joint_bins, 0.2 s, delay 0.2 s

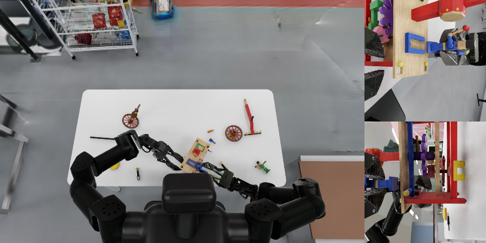R joints -47 -63 118 -97 149 58 10, 270 -72 141, 43 91 -1, -91 43 0, 13. L joints -50 46 -85 -85 29 -17 -62, 287 21 65, -43 -76 -49, -87 50 0, 22. Camera 29 1 1346, 37 1 -93, 1 -100 -1

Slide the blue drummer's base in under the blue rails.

128 128 128 128 128 128 128 0 128 128 128 128 128 127 128 0
